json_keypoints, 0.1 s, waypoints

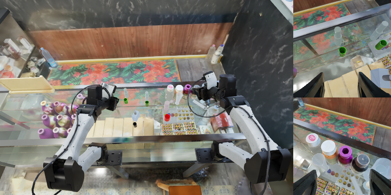R 312 -236 223, 74 35 -57, 42 -91 0, 70. L 281 242 179, 66 -28 -69, -36 -93 4, 44. Camera -186 48 922, 54 1 -84, -2 -100 -3
{"right": {"points": [222.5, -277.2, 291.4, 292.9, -194.9, 222.8, 330.7, -276.7, 222.7]}, "left": {"points": [201.7, 276.5, 262.6, 269.7, 212.4, 180.7, 292.8, 272.4, 178.3]}}

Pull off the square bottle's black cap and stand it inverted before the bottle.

{"right": {"points": [218.7, -279.8, 294.8, 286.6, -196.3, 225.0, 326.1, -277.8, 224.8]}, "left": {"points": [212.5, 277.5, 290.5, 285.4, 207.9, 217.6, 311.9, 267.8, 216.3]}}
